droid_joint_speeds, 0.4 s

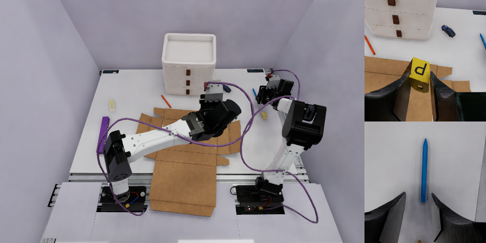R joints -18 117 71 9 -22 -13, 511 -412 48, 82 12 -56, 12 -99 -3, 36. L joints -67 106 98 -25 -60 -36, 311 -80 271, 96 -4 -27, -2 -99 10, 27. Camera -117 27 853, 51 1 -86, 0 -100 -2

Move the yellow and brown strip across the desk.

[0.00, 0.00, 0.02, -0.02, 0.01, 0.01, 0.56, 0.24, 0.47, 0.36, 0.04, 0.25, 0.05, 0.73]
